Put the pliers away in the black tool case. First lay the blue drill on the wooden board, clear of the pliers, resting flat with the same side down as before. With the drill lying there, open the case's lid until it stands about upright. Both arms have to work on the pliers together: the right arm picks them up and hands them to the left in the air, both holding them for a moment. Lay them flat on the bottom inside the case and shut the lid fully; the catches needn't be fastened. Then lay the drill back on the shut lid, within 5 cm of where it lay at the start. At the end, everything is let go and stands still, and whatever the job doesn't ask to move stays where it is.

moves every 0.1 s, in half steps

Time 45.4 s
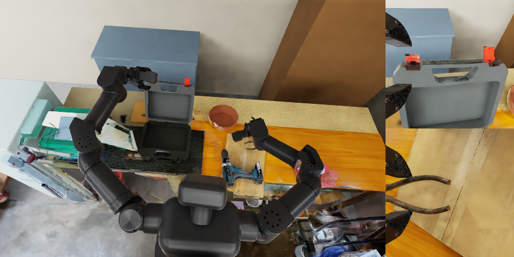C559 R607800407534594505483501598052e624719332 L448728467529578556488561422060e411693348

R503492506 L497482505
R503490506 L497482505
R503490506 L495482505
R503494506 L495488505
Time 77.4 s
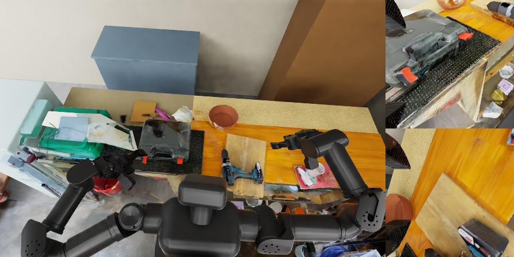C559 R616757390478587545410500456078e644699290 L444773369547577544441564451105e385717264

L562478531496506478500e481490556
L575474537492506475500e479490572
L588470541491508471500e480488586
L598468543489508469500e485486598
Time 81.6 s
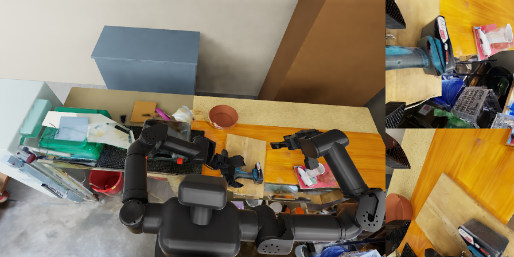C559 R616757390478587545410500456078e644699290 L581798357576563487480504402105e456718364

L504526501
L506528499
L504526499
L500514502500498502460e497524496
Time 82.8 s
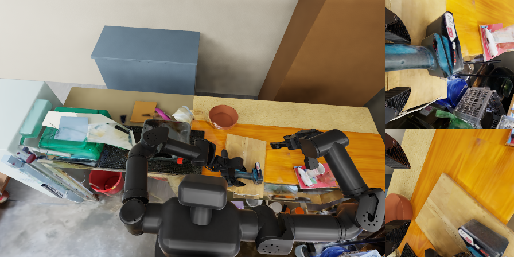C559 R616757390478587545410500456078e644699290 L581803357575565487481503402070e457723364

L504464501
L511454502e490496502
L515448504501500494490e488496500
L514448502501500492490
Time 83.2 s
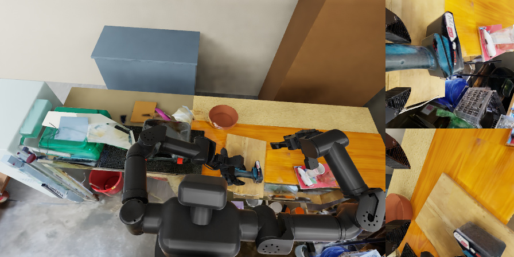C559 R616757390478587545410500456078e644699290 L580798357575565487481502402070e455722364

L512450500501500494490
L512450502
L515460504
L512472502
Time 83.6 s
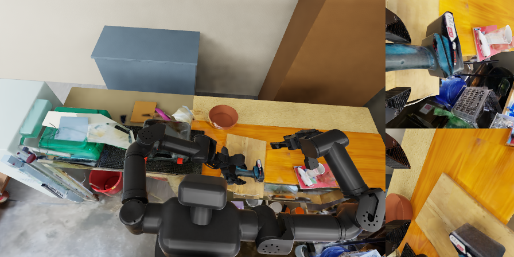C559 R616757390478587545410500456078e644699290 L580794357575565487481503402070e454719364

L511480502
L511480502
L511480504
L511480504
L511484502
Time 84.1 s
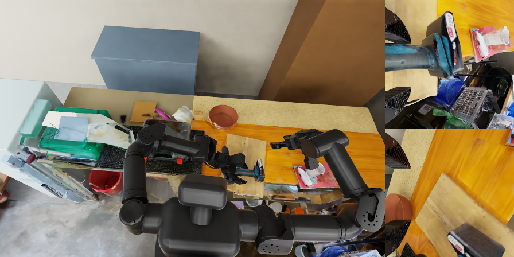C559 R616757390478587545410500456078e644699290 L581792357576564488481503402070e454719364

L506490501
L502494500
L502496500
hold
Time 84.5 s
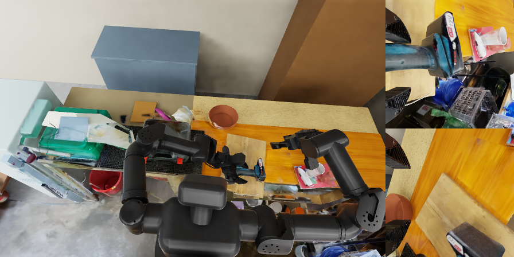C559 R616757390478587545410500456078e644699290 L581791357576564488481503402070e454719364

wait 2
L498496511e494502499
L485486535500496498490e475506498
L464474577499488496490e448514494
L435466614497480494490e421520488
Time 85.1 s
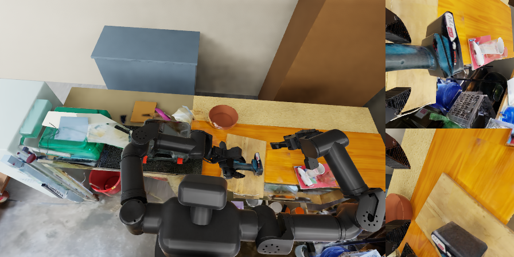C559 R616757390478587545410500456078e644699290 L576787367578562490486503401070e447721363

L407462641497474494490e403524479
L372464660499470496490e391524467
L335468669500466500490e382522456
L300472668501462504490e379516443
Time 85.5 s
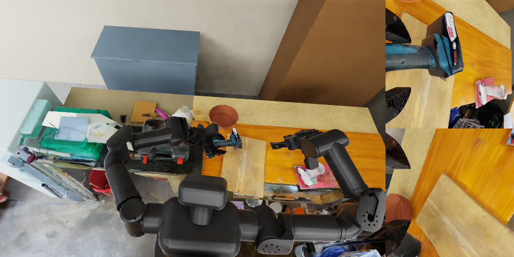C559 R616757390478587545410500456078e644699290 L547780399579561507507503400070e425724356

L276478654501460506490e384510432
L258480630502460510490e391502424
L255484600500462512490e404494422
L270482572500466512490e419490426
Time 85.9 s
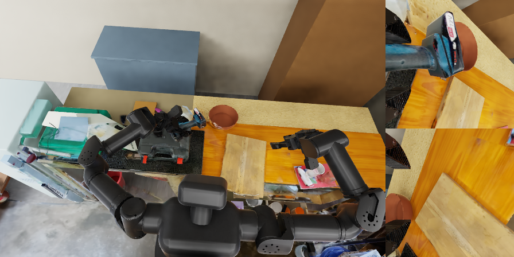C559 R616757390478587545410500456078e644699290 L498776424569566528533505406070e404724342

L303482546500470512490e437486433
L348484527500476510490e455488448
L411490510499486506490e475492470
L468498501e492496489
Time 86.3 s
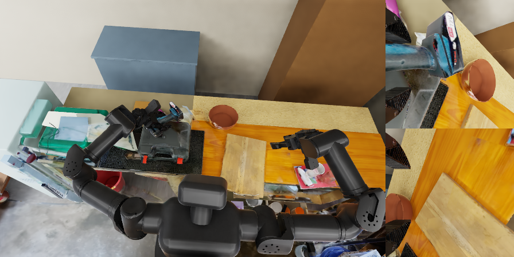C559 R616757390478587545410500456078e644699290 L471772429561570538546508412070e395722332

L497502496
L501504496
L501504496
L499504496
L500504498
L500504498
hold
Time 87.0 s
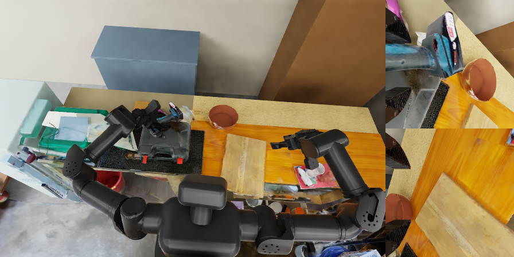C559 R616757390478587545410500456078e644699290 L471773429560570537546508411070e395722332

hold
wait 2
L500512500
L500524500
L498532498
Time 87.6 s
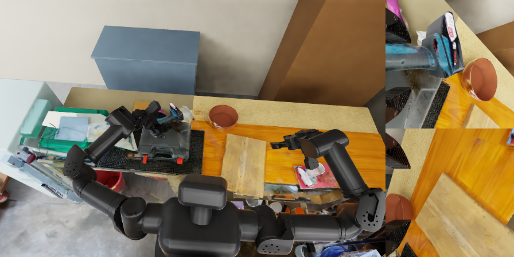C559 R616757390478587545410500456078e644699290 L472775429561570537546508411070e395723332

L496536499
L498534500
L498532500
L500526500
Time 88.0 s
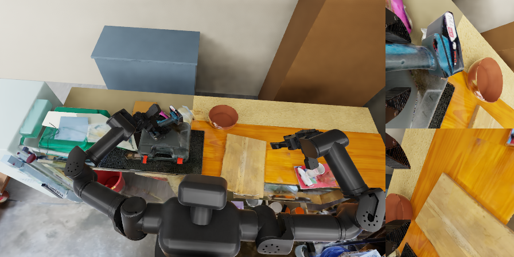C559 R616757390478587545410500456078e644699290 L471781429560570537546508411070e395725331

L500522500
L500514500
L500508500
L500502500500500500536
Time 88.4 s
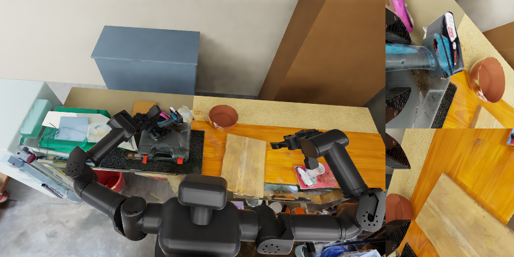C559 R616757390478587545410500456078e644699290 L471783429561570537546508411071e395726331

L500502500500500500536
L498506498498500500532
L495516493496500501517
L495514495496500501505
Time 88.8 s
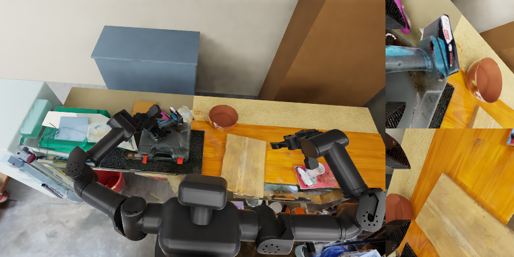C559 R616757390478587545410500456078e644699290 L472782429561570538545508411105e395726331

L497510496
L498506498
hold
L498490498
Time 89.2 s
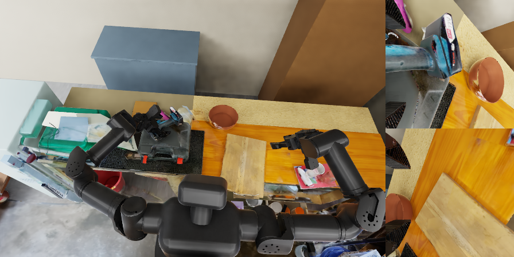C559 R616757390478587545410500456078e644699290 L471783429561570537546507411105e395725331

L495478497
L496466499
L496462501
L498470500
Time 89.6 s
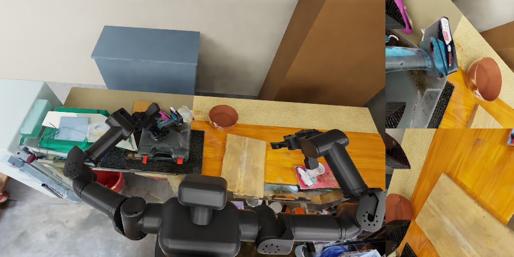C559 R616757390478587545410500456078e644699290 L470778428561570537546507411105e395724331

L498470500
L498468498
L496464499
L496464499
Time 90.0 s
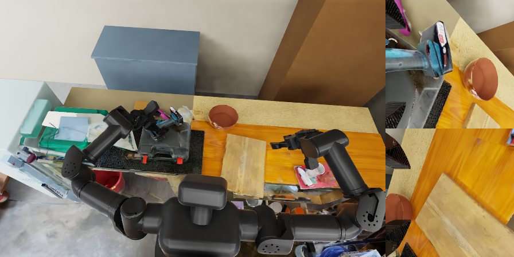C559 R616757390478587545410500456078e644699290 L470773428561571537546507411105e394722331

L498470500
L498470498
L493468495
L491464497
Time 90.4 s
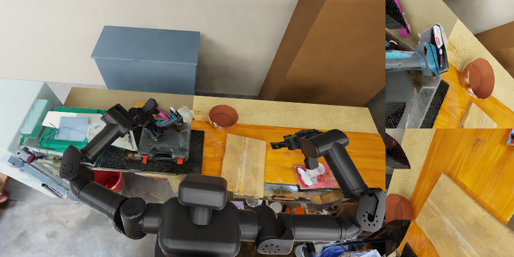C559 R616757390478587545410500456078e644699290 L468768427561571537546507411105e393720330

L493468497
L498480498
L500490500
L500494500
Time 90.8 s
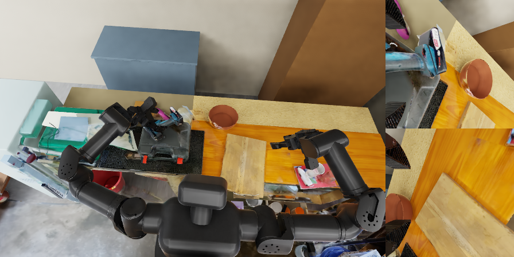C559 R616757390478587545410500456078e644699290 L468765427561570537546507411105e393719330

L500494500
L500494500
hold
hold
hold
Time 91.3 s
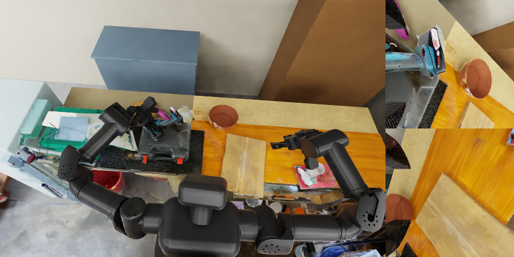C559 R616757390478587545410500456078e644699290 L468765427561570537546507411105e393719330

hold
hold
hold
hold
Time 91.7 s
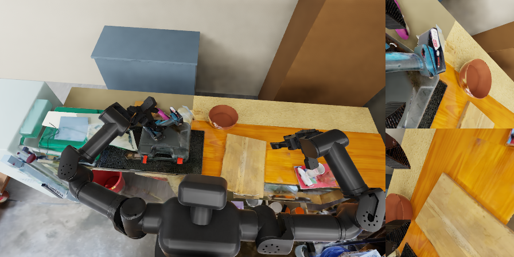C559 R616757390478587545410500456078e644699290 L468764427561570537546507411105e393719330

hold
hold
hold
hold
